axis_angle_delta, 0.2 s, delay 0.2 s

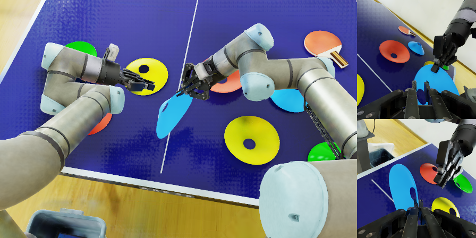R 526 43 207, -6 69 -72, 82 44 35, 3. L 549 145 210, 4 -85 -53, -80 -34 49, 18. Camera -3 24 1023, 47 3 -88, 1 -100 -3

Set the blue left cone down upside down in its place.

right position: -0.2 -0.3 2.7; rotation: 0.03 -0.91 0.42 17.1; gripper: 0.0
left position: 0.0 0.0 0.0; rotation: -0.87 0.18 0.46 0.1; gripper: 1.8
